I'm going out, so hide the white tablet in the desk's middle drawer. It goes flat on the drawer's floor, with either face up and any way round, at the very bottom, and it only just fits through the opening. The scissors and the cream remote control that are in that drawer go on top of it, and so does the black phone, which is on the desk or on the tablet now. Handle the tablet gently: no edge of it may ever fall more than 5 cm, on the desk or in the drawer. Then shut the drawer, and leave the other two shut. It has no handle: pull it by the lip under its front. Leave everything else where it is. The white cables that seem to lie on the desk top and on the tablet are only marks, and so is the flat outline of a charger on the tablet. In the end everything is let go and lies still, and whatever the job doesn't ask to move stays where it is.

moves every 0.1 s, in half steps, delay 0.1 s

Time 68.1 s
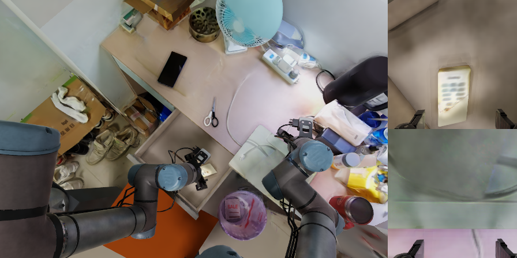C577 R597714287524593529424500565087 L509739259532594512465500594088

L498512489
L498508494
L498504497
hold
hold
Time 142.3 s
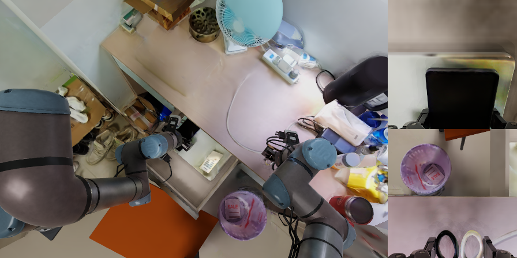C577 R575711265499600500424499565061 L488748300527591532424500565076

L500500500500500500512
L498498501500500500512
L497488499500500500512
L497476499
L498462501
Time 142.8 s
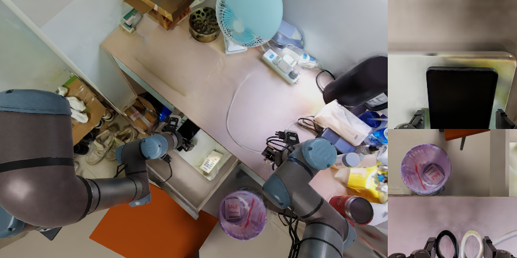C577 R575711265499600500424499565061 L488748300527591532424500565088

L500462500
L500470500
L498480501
L498488501
L498494501
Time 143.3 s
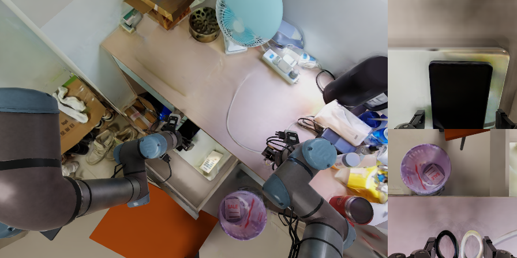C577 R575711265499600500424499565061 L488743300528591532424500565088

L498496501
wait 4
L501494502
L502476511
L504448524
L503412541500498500500
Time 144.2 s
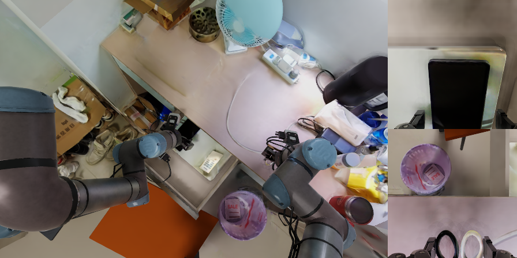C577 R575711265499600500424499565061 L488741301527591532424500565088

L499372560500496500500
L490332576502494499500
L474294588502494499500
L453260597502492499500
L456306576502494499500
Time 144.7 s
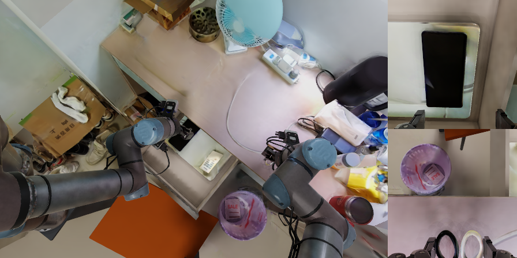C577 R575711265499600500424499565061 L486719311527591533422500563088

L433286577502494499500
L406268573502492499500
L419312555
L389284553502494499500
L357266545502494499500
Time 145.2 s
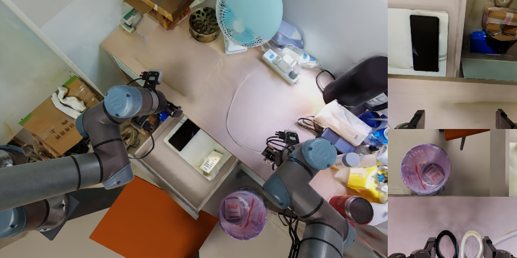C577 R575711265499600500424499565061 L476690321526590535420499561088

L380310532
L349290524502494499500
L322282508503492498500
L354326502502494499500
L325316487503494498500
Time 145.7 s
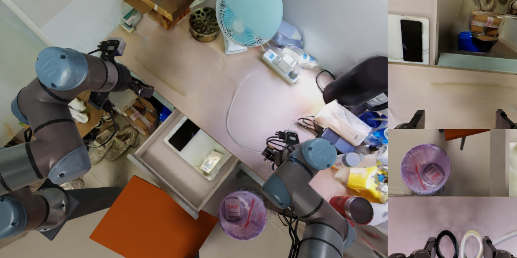C577 R575711265499600500424499565061 L455658326525590536419499558088

L307318470503494498500
L344358472
L328356459502494499500
L325366447
L317372435502494499500
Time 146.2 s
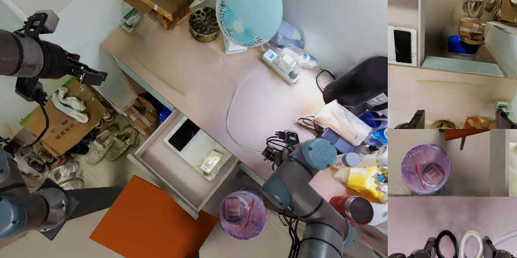C577 R575711265499600500424499565061 L427632322524589538417499555088

L324386431
L348408434
L387434447
L427458464
L460474478
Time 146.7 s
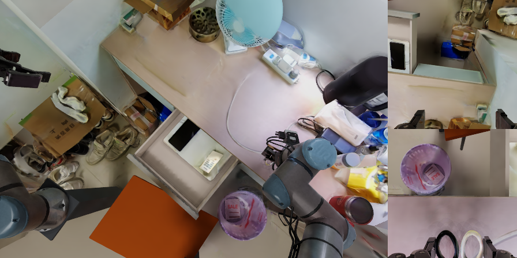C577 R575711265499600500424499565061 L404617313524589539416499554088

L481486489
L492492495
L497494499
hold
hold
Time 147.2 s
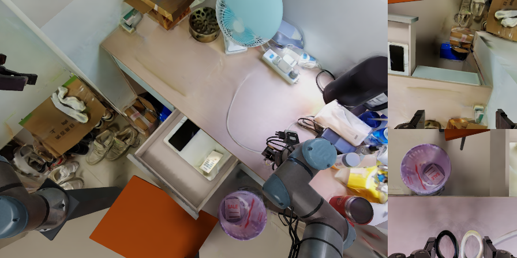C577 R575711265499600500424499565061 L402616311524589539416499554088

hold
hold
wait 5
R477502508
R415506527
R324510548
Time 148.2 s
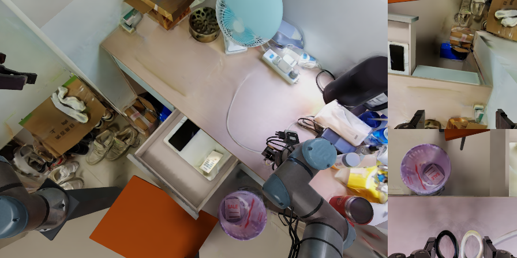C577 R574711266499600500424499565061 L402615312524589539416499554088

R226516556
R258512545
R203516531
R277512516
R232514498
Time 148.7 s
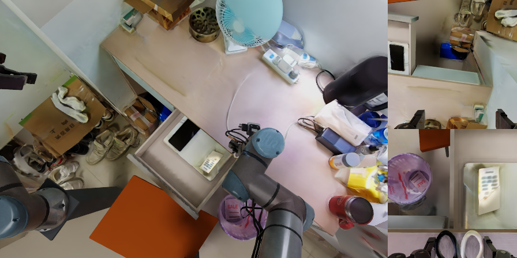C577 R537714273499600500424500565061 L402615312524589539416499554088

R299512492
R267514475
R270514461
R296512458
R351508465
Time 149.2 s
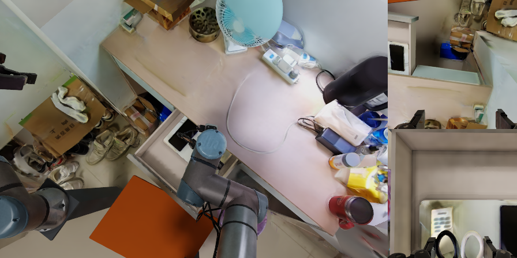C577 R503716270500600500424500565061 L402616312524589539416499554088

R408504476
R451502487
R477500494
R489500498
hold
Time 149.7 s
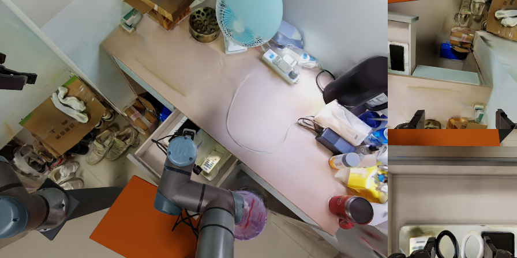C577 R491716267500600500424500565061 L402616312524589539416499554088

R506500501
R508500502
R509500503
R508500502
R507500503
R504500502
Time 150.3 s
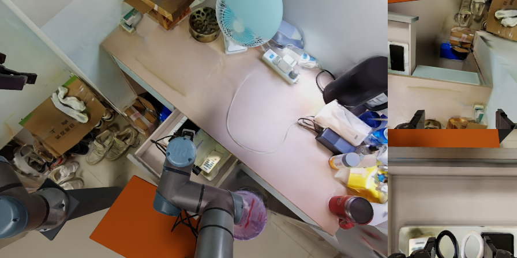C577 R491716267500600500424500565061 L402616312524589539416499554088

hold
hold
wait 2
R504534509
R518606529
R532680541
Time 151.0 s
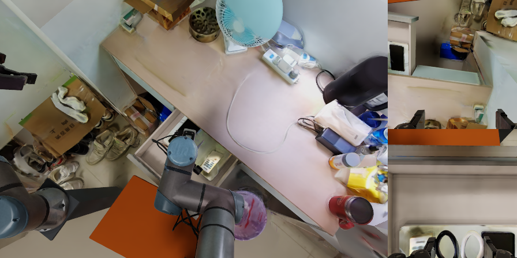C577 R492719268499600500424500565061 L402616312524589539416499554088

R536698541
R528662529
R518610517
R510560508
R505530504
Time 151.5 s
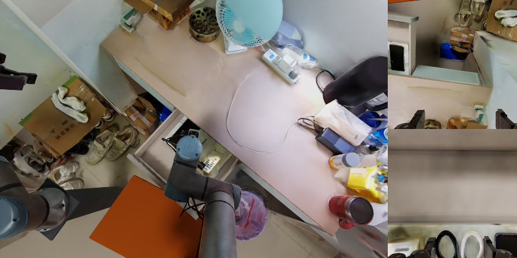C577 R496742273499600500424500565061 L402616312524589539416499554088

R504512502
R504506502
R501502502
hold
hold
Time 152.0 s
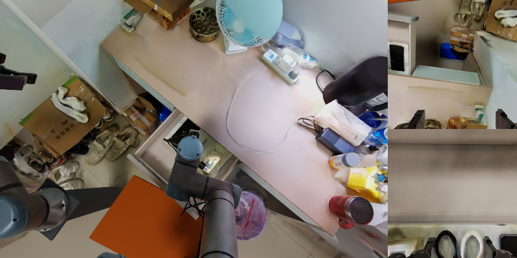C577 R496744273499600500424500565061 L402616312524589539416499554088

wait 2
R500502500
R500506500
R500508500
R500512500
R500512500
R500512500
R500512500
R500512500
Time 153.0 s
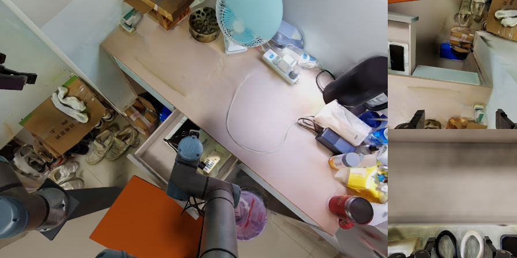C577 R497745273500600500424500565061 L402616312524589539416499554088

R500512500
R500510500
R499510498
R499510498
R499510498
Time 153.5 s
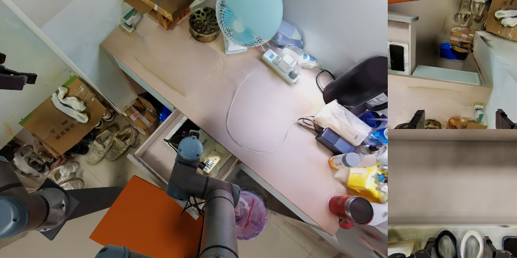C577 R497747273500600500424499565061 L402616312524589539416499554088

R499510498
R499510498
R499510498500502500490
R499510498
R499508498
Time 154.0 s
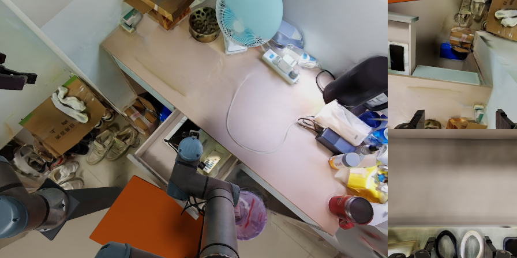C577 R497748273500600500424499565061 L402616312524589539416499554088

R499506498
R499504498
R499504498
R499504498
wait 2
R499500498500500500514
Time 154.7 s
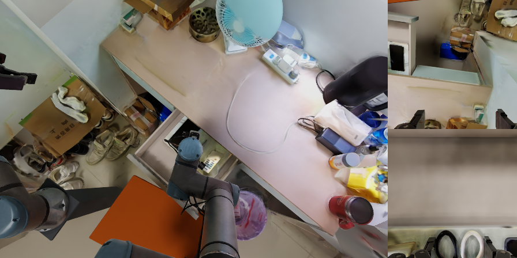C577 R497749273500600500424499565061 L402616312524589539416499554088

R499498498500500500511
R500496500500500500511
R500496500500500500511
R500484500500500500509
R500472500
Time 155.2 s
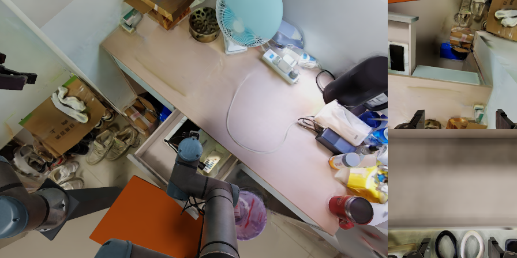C577 R496749273500600500424500565072 L402616312524589539416499554088

R501460502
R501462502
R501470502
R501480502
R501488502
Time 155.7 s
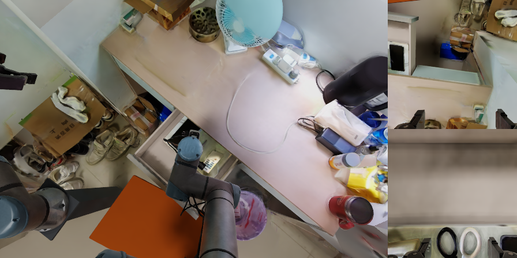C577 R496745273500600500424500565072 L402616312524589539416499554088

R501492502
R501496502
hold
hold
hold
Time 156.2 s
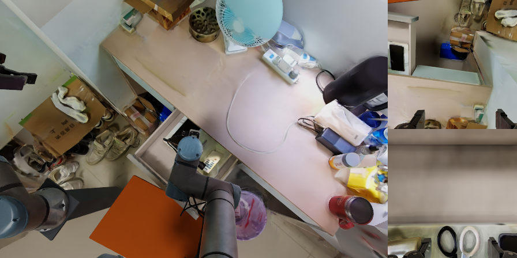C577 R496743273500600500424499565072 L402616312524589539416499554088

hold
R485486488
R446450457501500497500
R398408409502500496500
R356378359504500495500
R376396375
R378402360
R404426378
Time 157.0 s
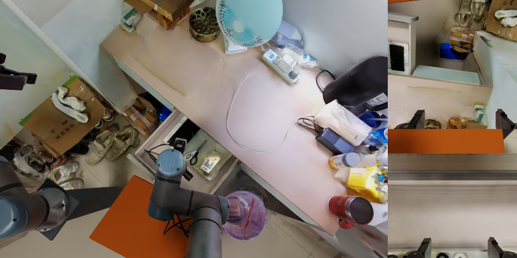C577 R481729259502600502424500565072 L402616312524589539416499554088

R431450409
R458470439
R477486465
R488494482
R492498488
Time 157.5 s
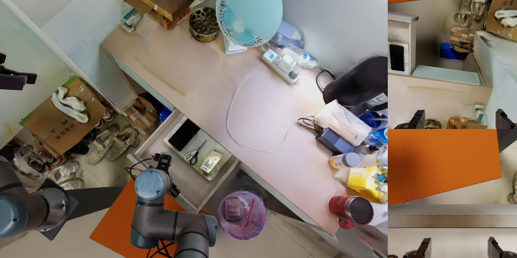C577 R473723248502600503424500565072 L402616312524589539416499554088

R496500493
R497502495
hold
hold
hold
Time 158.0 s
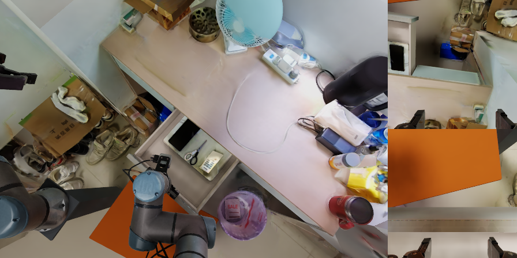C577 R472723247502600502424500565072 L402616312524589539416499554088

hold
R480500480502498499500
R438500438503498498500
R420500416
R429498424
R451498446
R472498468
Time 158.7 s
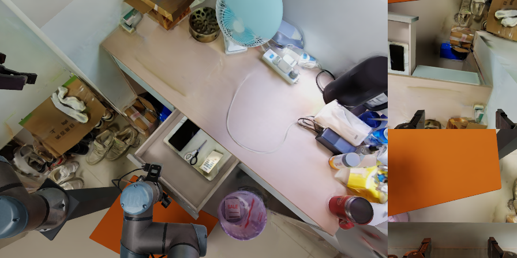C577 R464723239503600503424500565072 L402616312524589539416499554088

R486498485
R494498494
hold
hold
hold
